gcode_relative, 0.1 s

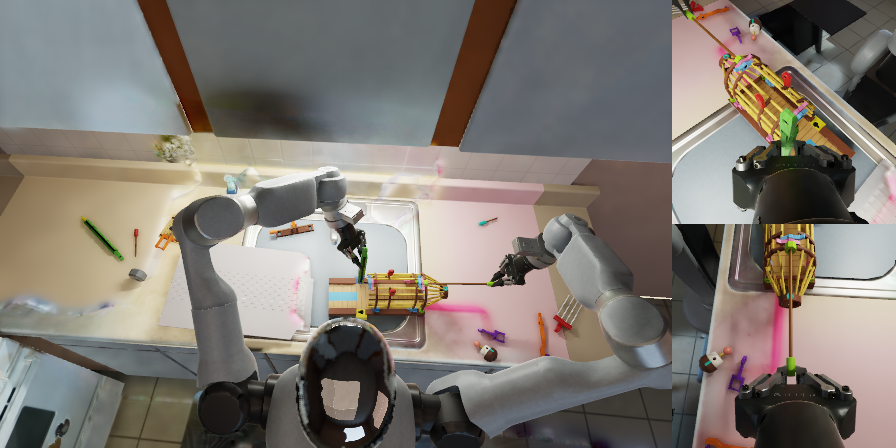R 394 -437 140, -2 27 -96, 100 6 0, 13. L 422 -45 154, -31 -39 -87, -77 64 -1, 19. Camera -95 11 1228, 52 3 -85, 6 -100 1

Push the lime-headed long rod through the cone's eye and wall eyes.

T1 G91 G1 X-0.4 Y2.8 Z-0.2 A0.0 B0.0 C0.0 S0.0
T2 G91 G1 X0.0 Y0.0 Z0.0 A0.0 B0.0 C0.0 S0.0
